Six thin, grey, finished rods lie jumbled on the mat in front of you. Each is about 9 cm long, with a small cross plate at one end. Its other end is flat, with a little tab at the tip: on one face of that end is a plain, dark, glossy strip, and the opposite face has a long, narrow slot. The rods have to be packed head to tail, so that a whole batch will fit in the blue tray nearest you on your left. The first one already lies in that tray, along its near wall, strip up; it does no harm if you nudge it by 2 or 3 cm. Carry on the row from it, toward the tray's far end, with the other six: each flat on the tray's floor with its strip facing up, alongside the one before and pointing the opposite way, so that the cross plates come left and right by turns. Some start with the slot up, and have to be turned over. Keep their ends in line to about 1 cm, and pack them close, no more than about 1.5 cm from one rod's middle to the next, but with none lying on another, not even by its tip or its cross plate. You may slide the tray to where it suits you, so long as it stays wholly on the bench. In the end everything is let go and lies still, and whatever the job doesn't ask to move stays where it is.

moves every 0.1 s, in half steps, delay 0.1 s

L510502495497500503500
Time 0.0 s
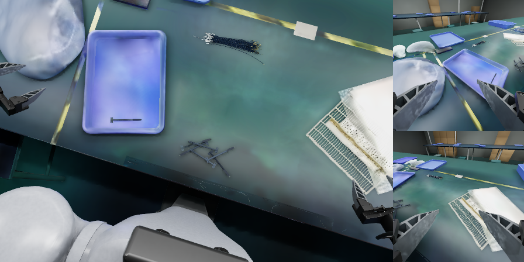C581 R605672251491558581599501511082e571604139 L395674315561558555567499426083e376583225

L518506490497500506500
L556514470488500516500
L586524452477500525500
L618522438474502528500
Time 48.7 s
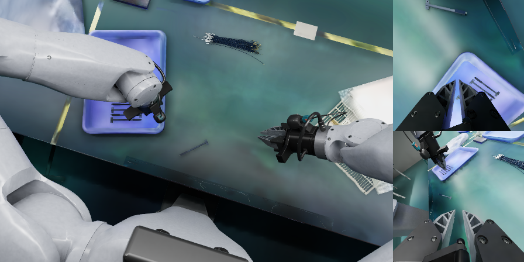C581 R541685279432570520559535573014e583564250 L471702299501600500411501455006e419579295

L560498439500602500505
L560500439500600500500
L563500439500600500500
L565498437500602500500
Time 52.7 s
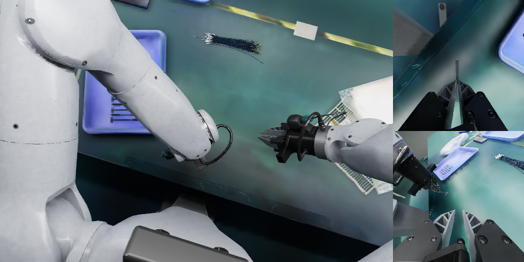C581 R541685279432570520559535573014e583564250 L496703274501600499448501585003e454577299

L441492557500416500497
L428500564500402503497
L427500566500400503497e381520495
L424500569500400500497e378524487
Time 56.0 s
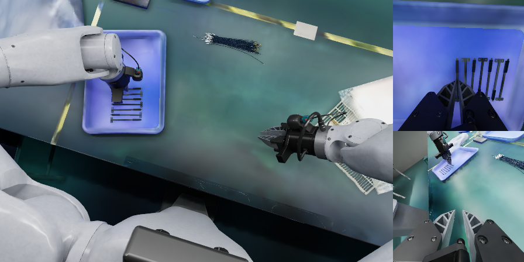C581 R541685279432570520559535573014e583564250 L444713320501600500502499400003e398595285

L501502499500500500505
hold
hold
hold
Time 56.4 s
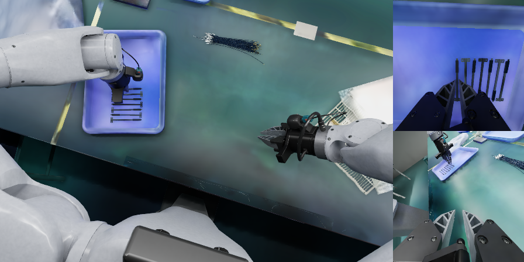C581 R541685279432570520559535573014e583564250 L444713320501600500502500400006e398596285

hold
L500500497
hold
L500500489
L499500483
L499500477
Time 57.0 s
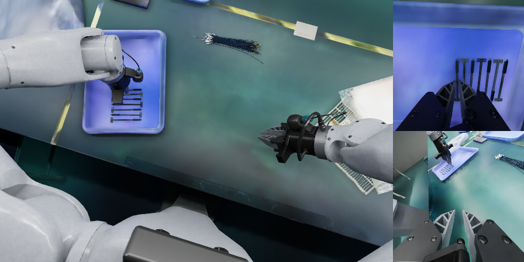C581 R541685279432570520559535573014e583564250 L444713318501600499502499400006e398596285

L499500477
L498500479
L498498479
L498498484
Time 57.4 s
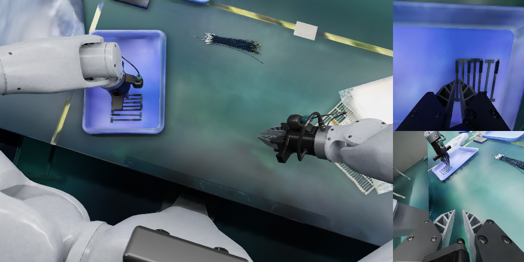C581 R541685279432570520559535573014e583564250 L444713314501600499503499400006e396596283

L500500492
hold
hold
hold
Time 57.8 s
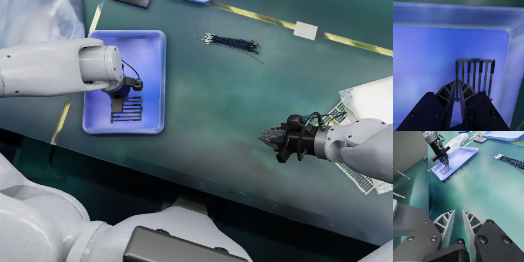C581 R541685279432570520559535573014e583564250 L444713313501600499502499400006e395596282

hold
L499498501
L499496504
L499490504
L499488501
L500486500
L500486500
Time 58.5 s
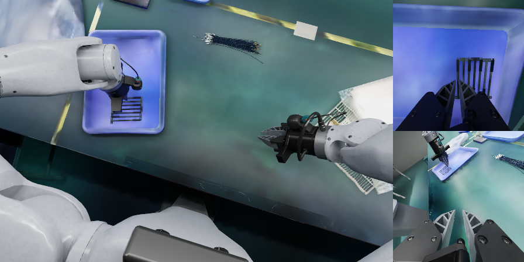C581 R541685279432570520559535573014e583564250 L444711313501600499502499400006e394595281

L501470501
L501456501
L486452495501500499508
L470458483501500499508
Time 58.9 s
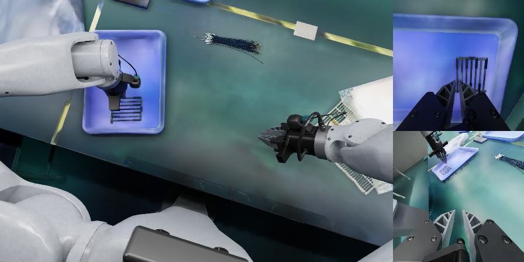C581 R541685279432570520559535573014e583564250 L443704312501600500502500400009e391593276

L448464465500498500520e448494429
L435466458500500500516e439516401
L454478470500498497513
L483488484501496496505
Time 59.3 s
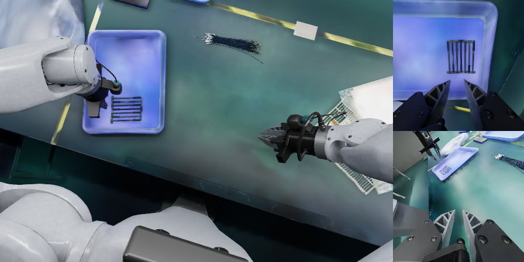C581 R541685279432570520559535573014e583564250 L431698305500600499502499400030e382594264

L494492495
L500496497
hold
hold
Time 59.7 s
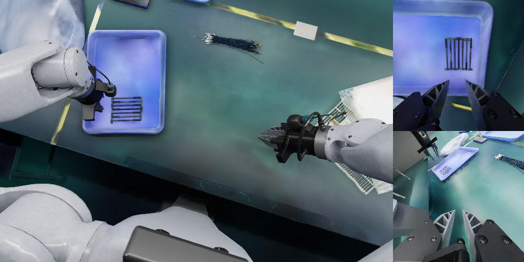C581 R541685279432570520559535573014e583564250 L430697304501600500502500400032e380596259

hold
hold
hold
hold
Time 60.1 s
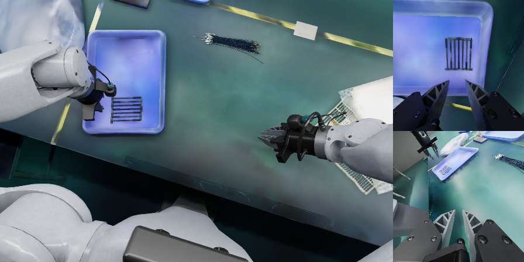C581 R541685279432570520559535573014e583564250 L431697304501600500502500400032e380596259

hold
hold
hold
hold
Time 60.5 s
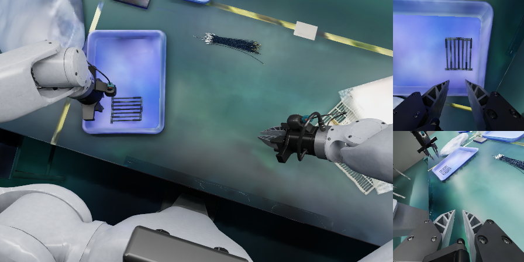C581 R541685279432570520559535573014e583564250 L431697304501600500502500400032e380596259

hold
hold
hold
hold
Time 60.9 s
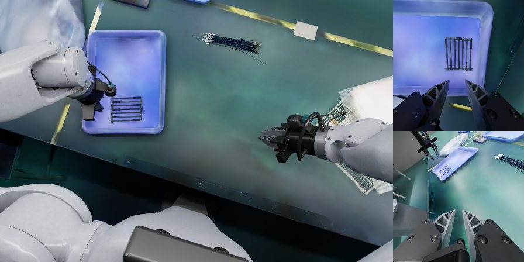C581 R541685279432570520559535573014e583564250 L431697304501600500502500400032e380596259

done
